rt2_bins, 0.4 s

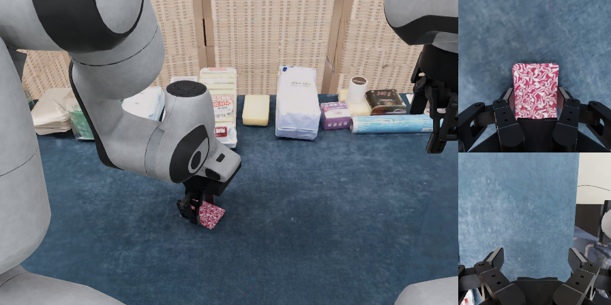R 331 -257 323, 0 -1 -100, -100 0 0, 85. L 415 120 19, 0 0 -100, -89 45 0, 54. Camera -166 14 748, 72 5 -69, 3 -100 -4

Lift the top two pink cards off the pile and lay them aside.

0 128 128 128 128 128 128 0 130 139 142 128 128 127 129
